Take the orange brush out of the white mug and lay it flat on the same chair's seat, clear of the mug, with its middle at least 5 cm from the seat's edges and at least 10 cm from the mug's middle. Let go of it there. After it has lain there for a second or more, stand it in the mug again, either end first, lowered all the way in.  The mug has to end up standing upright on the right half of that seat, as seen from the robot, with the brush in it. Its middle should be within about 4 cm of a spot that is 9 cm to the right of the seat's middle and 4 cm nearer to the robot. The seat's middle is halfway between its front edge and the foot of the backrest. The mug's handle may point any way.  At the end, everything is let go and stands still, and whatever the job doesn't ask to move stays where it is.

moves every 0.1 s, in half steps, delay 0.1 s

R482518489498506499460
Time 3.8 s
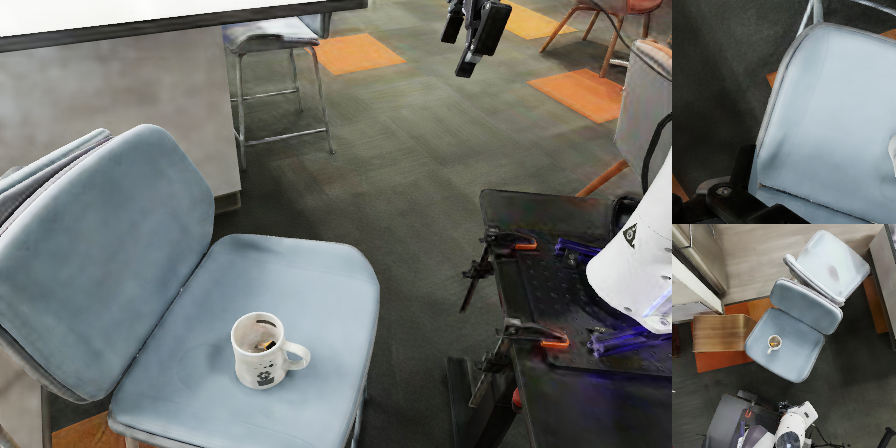C542 R545565409486598511506512401088e668483369

R467534477497512497460
R447552465497518497460
R433564455495522495460
R428570454493524494462
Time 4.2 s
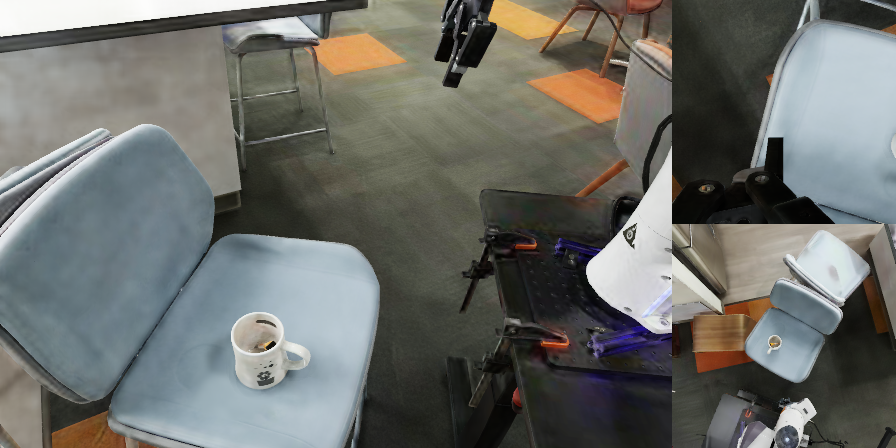C542 R542569406487599511501511401058e664480369

R425570455493526494472
R423566457493526494482
R418562457493526494493
R436544468495520497500
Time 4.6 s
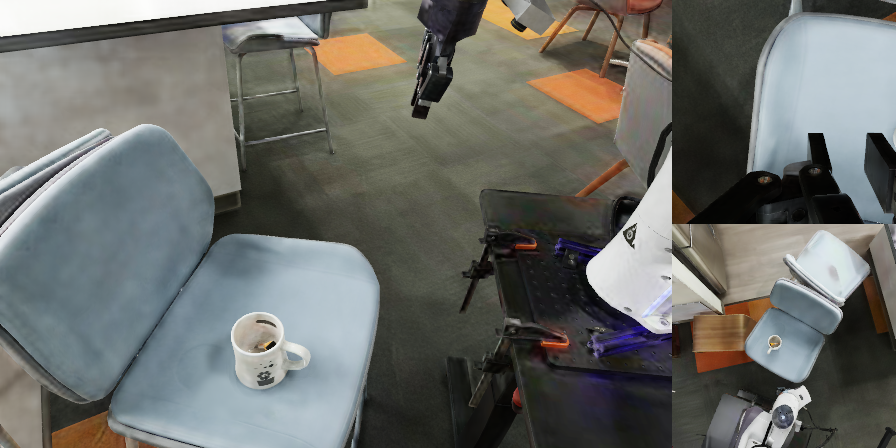C542 R533580400490599510490509401025e651475371

R434544468495520497500
R432546467493522496500
R426552459493524496500
R438542467495520497500
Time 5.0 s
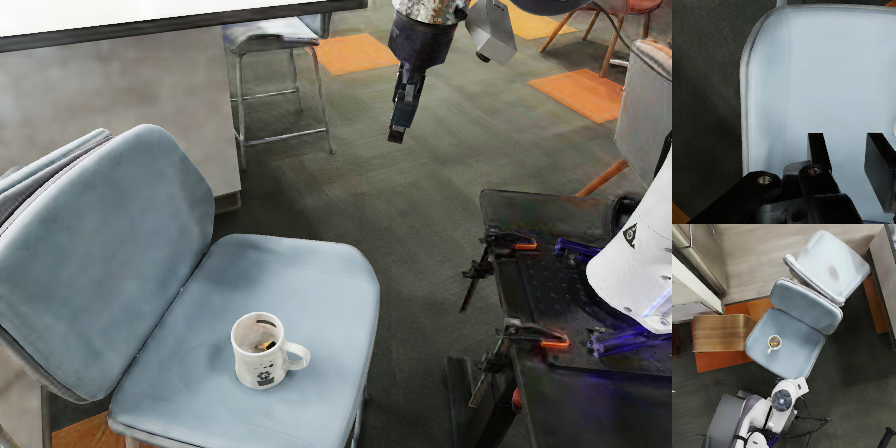C542 R526587395493599509481507402025e638473372

R437548466495520497500
R431552463493522496500
R425556457493524496500
R438544467495518497500
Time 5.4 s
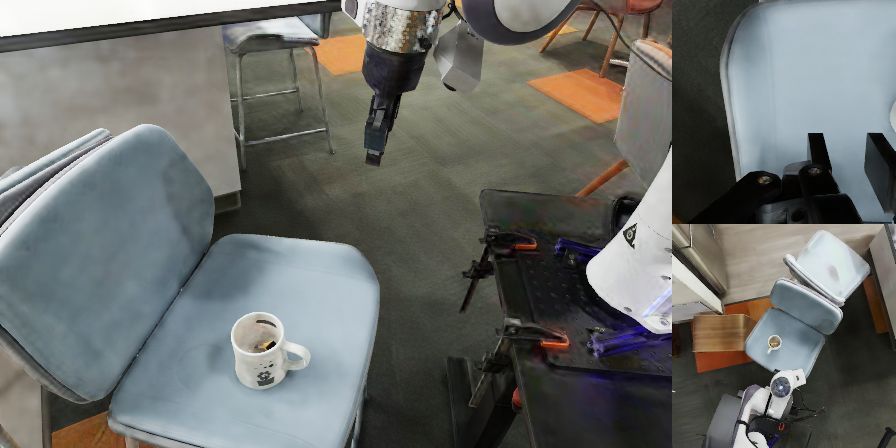C542 R519594390495600507472506404025e626472373

R435548464495520497500
R431552463493522496500
R425558457493524496500
R437546465495520497500
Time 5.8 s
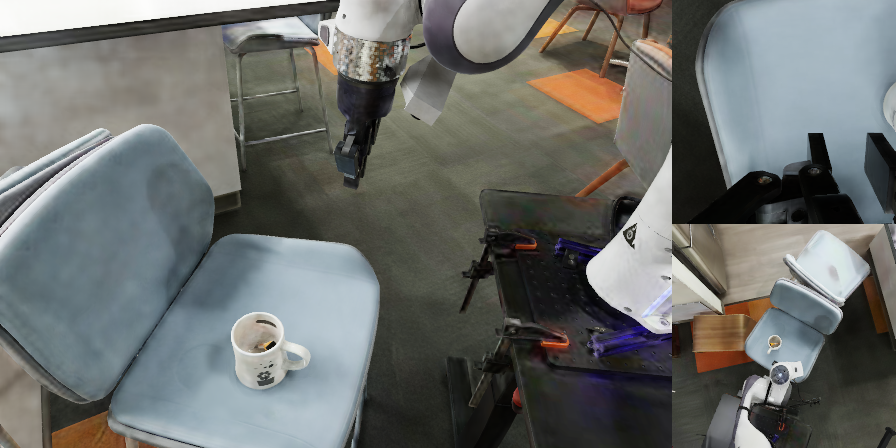C542 R511601386498600506463504407025e614474374

R435550464495520497500
R432554461493522496500
R425558455493524496500
R439546465494520498500
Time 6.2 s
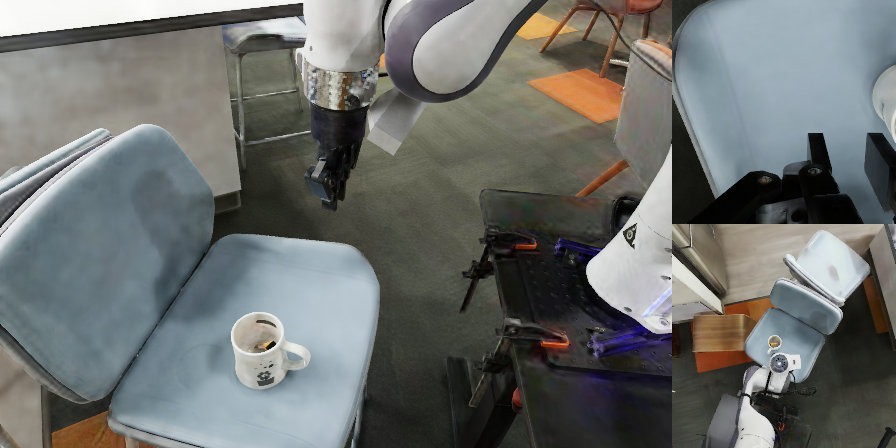C542 R504609381500600504455503411025e602477374

R436552462494520498500
R436556462494522498500
R429562456493524496500
R441550466495518497500
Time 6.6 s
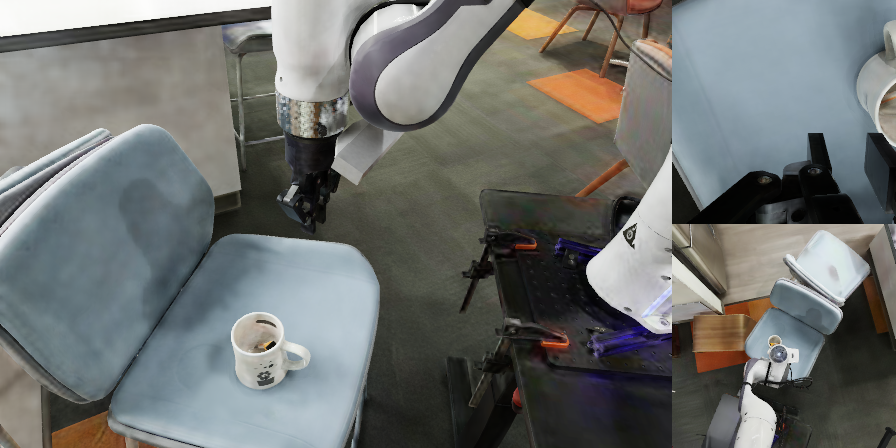C542 R497616376502600502447502415025e592481374

R439556465495518497500
R438562463495520497500
R432570459492524498500
R445556467494518498500
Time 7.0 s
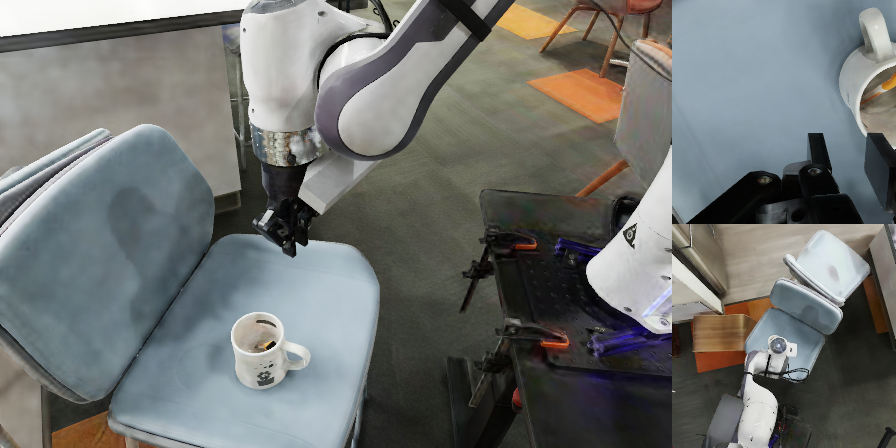C542 R490624372504600500440502420025e582487373

R445562467494518498500
R445566467494520498500
R445568465494520498500
R451560468494518498500
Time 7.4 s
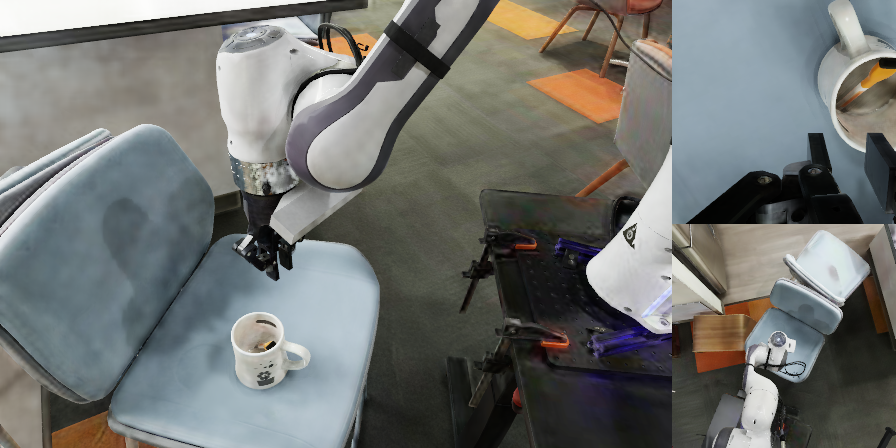C542 R485633368505600498434501425025e574494373

R456554472494514498500
R463546478496512499500
R466540481496512499500
R470534482496510499500
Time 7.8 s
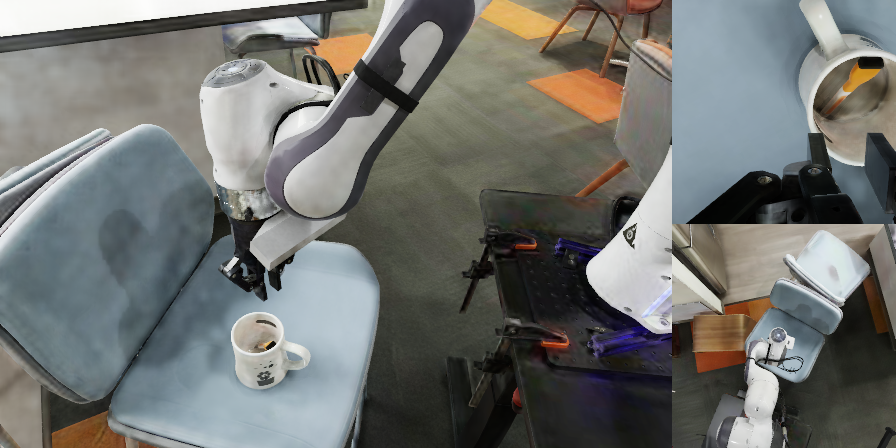C542 R481641365506600496430501429025e567500372

R474528483496510499500
R476524483498508501500
R477520484498508501500
R479520484498508501500
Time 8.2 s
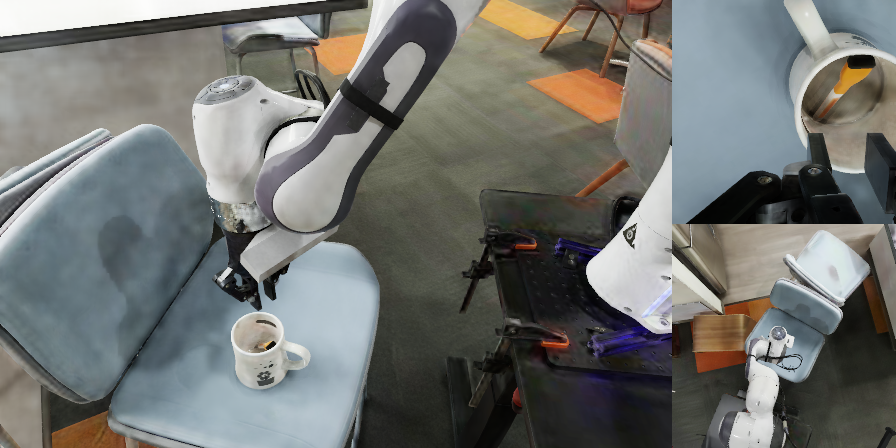C542 R479646364506600495428501430025e564504371

R479520484498508499500
R481516487498508499500
R482512489498506501500
R486506492
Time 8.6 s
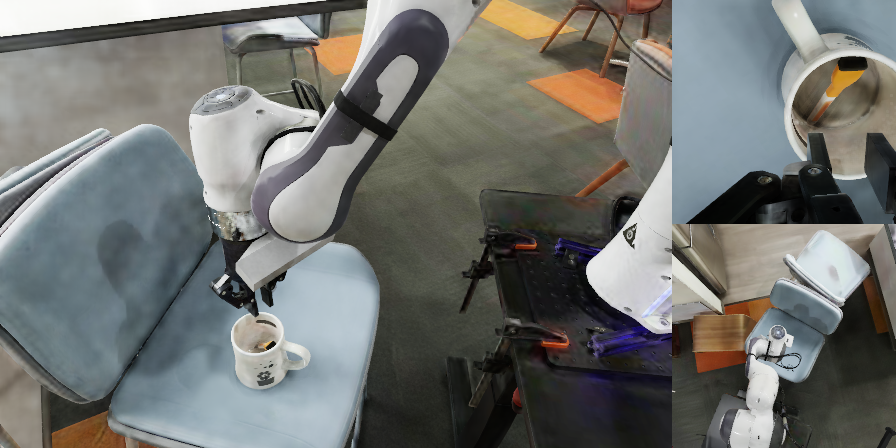C542 R478648362506600495427501432025e563506371

R488502493
R489500493
R489500493
R491502495
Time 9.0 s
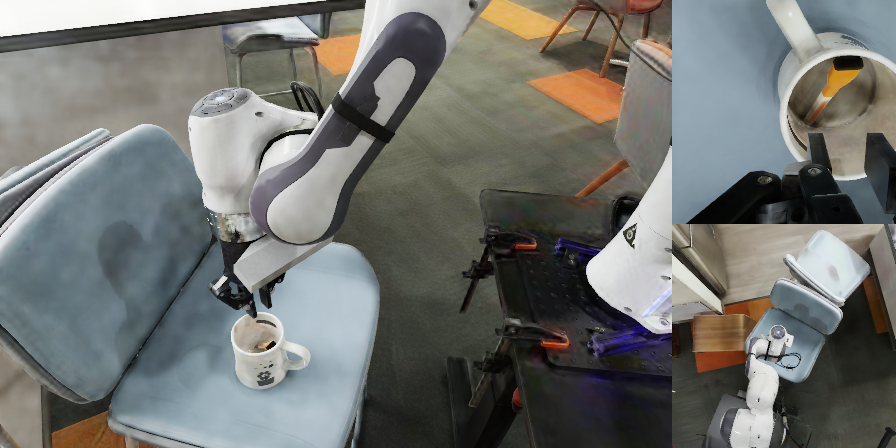C542 R477648362506600494426501432025e562506371

R493502496
R497502497
hold
hold
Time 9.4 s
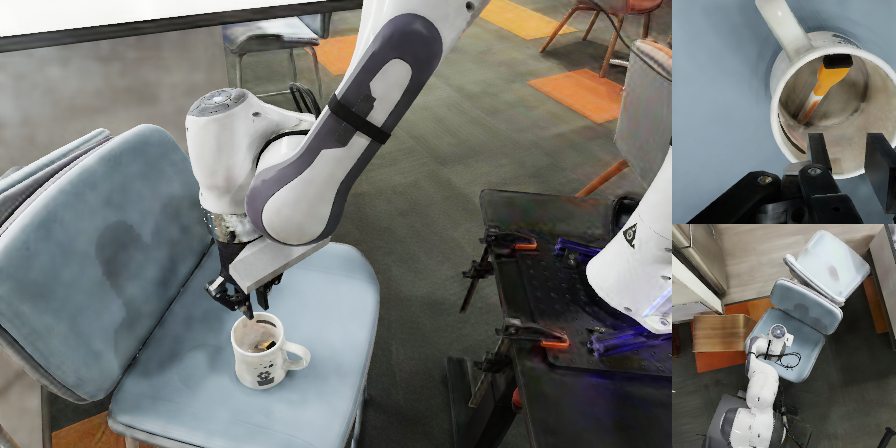C542 R476649361505600494426500433025e562507371

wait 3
R505528495
R509554488
R509554488
R510562486
R507558488
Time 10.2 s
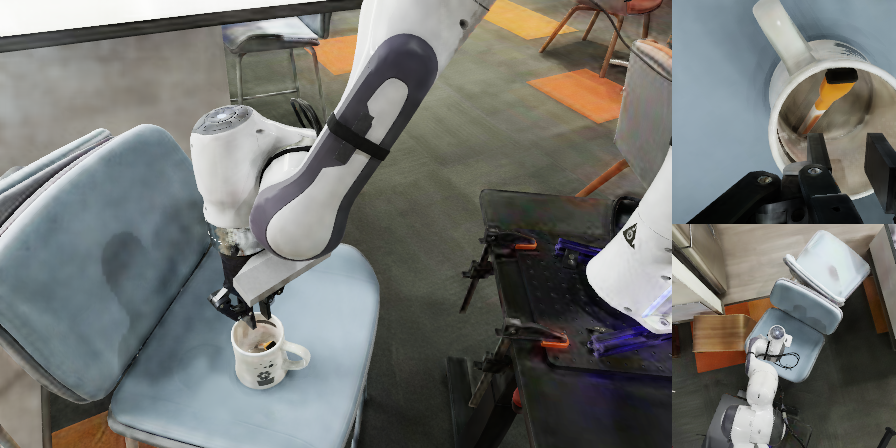C542 R477654360506600494426500433025e560510370

R505552491
R502540492
R500532494
R500526494
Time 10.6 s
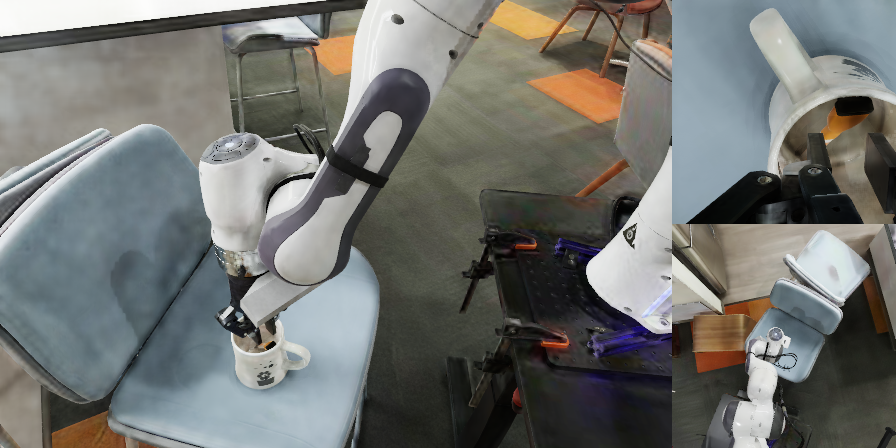C542 R479662358506600494426500433025e557514369

R499524496
R499522496
R501522496
R501520496
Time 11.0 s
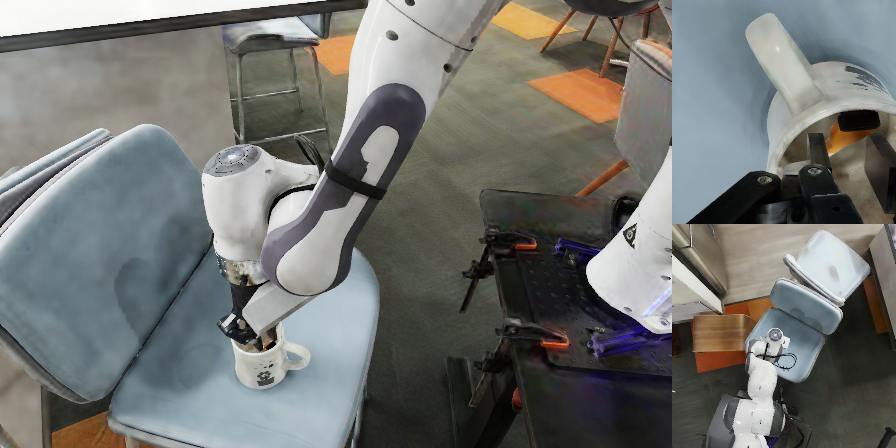C542 R479665358506600494426500433025e556516369

R502520494
R499516496
R499510498
R499504498
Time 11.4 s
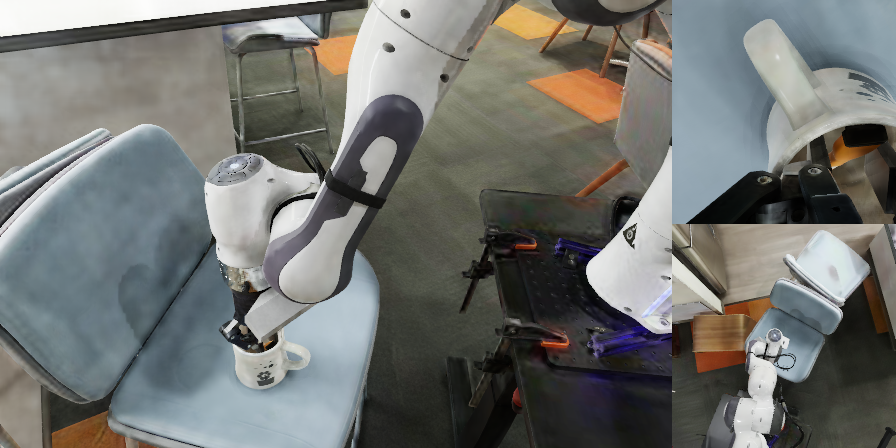C542 R479668357506600494426500433025e555518369

hold
hold
hold
R498500499500500500474
R500500500500500500474
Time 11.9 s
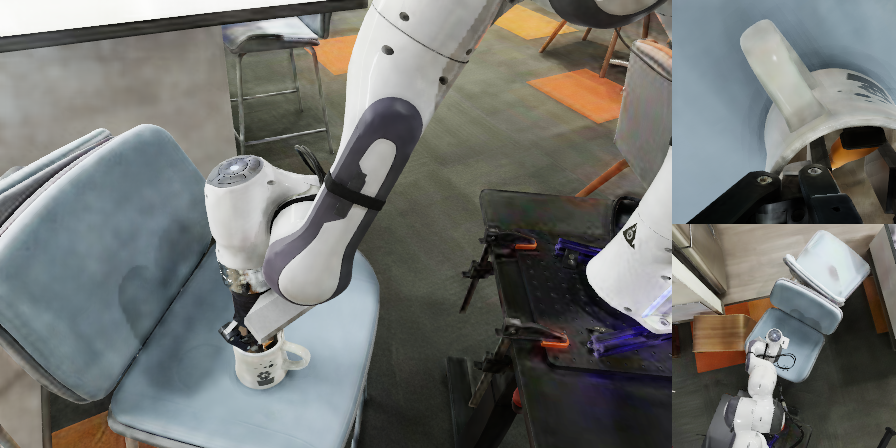C542 R479668357506600494426500433023e555518368

R500500500500500500478
R500502500500500500482
R500502500500500500482
R500502500500500500482
R499500502
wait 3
R502472501
R502442499
R514406485511502507490
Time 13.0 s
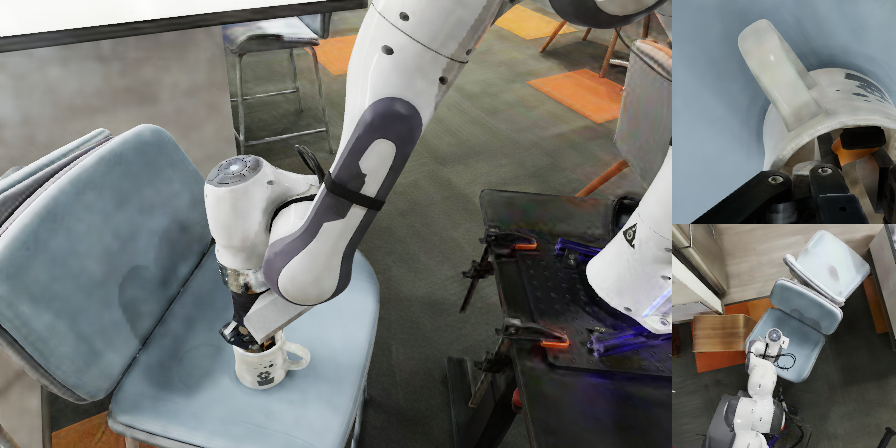C542 R479668357505600494425500433017e556517368

R530374475520506511490
R545354462530508518490
R555344457537508522490
R525380469536506522490
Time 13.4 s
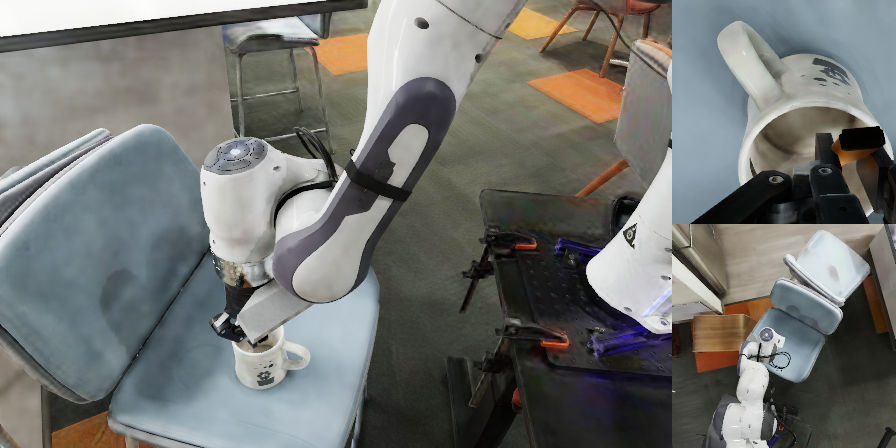C542 R477655353498600503423500436017e561509361

R491422487532506521490
R465460507526506517490
R440494523523506514490
R420510526521504514490
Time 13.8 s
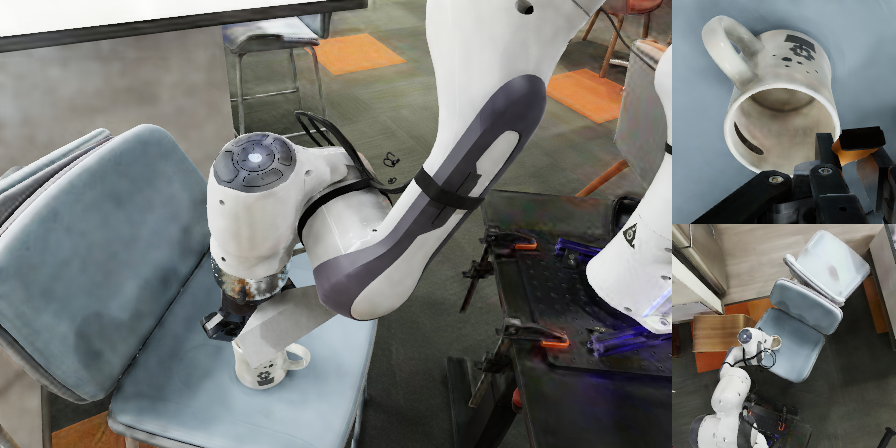C542 R475642347488598517421501439017e570502349

R405522524521504514490
R424522519518502509490
R424528515520502510490
R420530514523502508490
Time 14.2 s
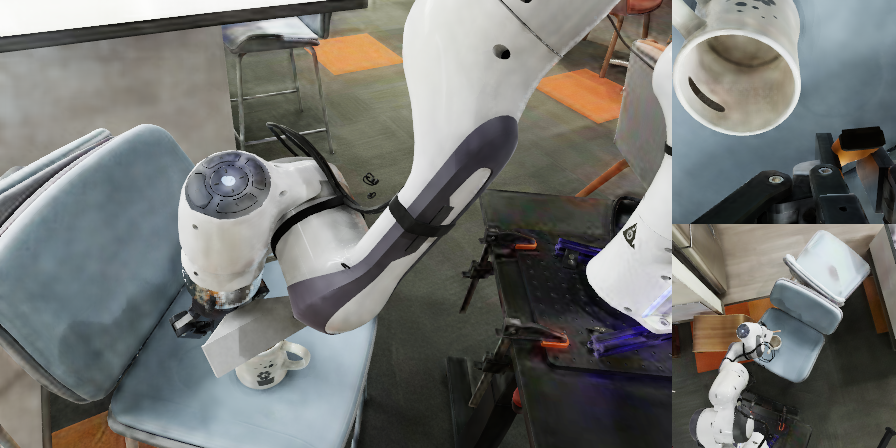C542 R464643349481595525419499441017e566509344

R409530515524502511490
R428524514521502508490
R434540515523504508490
R437556518526504511490
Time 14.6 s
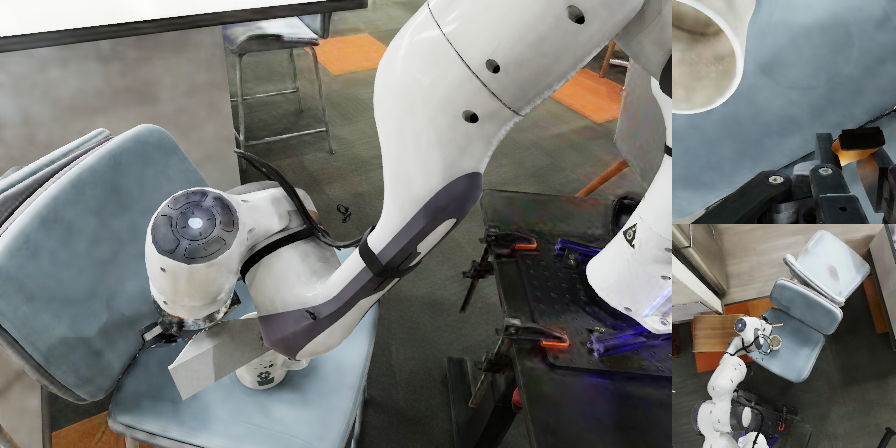C542 R453647349476592532418499442017e562519339

R433568519527506514490
R448558517524504511490
R460568516523504508490
R473576518524504511490
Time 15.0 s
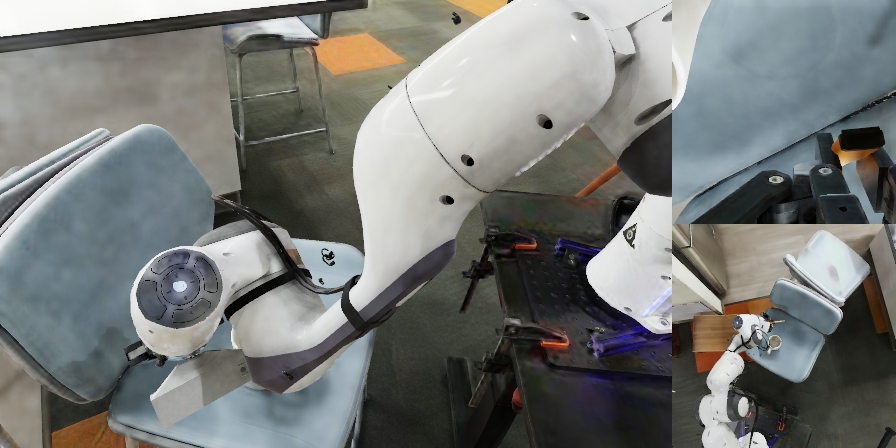C542 R446655349472587540417499444017e560532334

R476584520526504511490
R482566520522504510490
R485568519520502510490
R485562519520504510490
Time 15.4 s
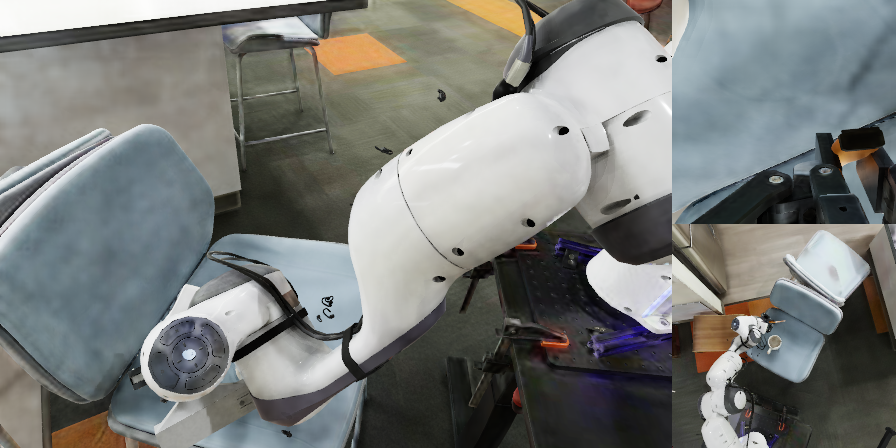C542 R444667349469582547416499446017e559545330

R486558521518504509490
R488552522517504507490
R488540522515502506490
R487532524514502504490
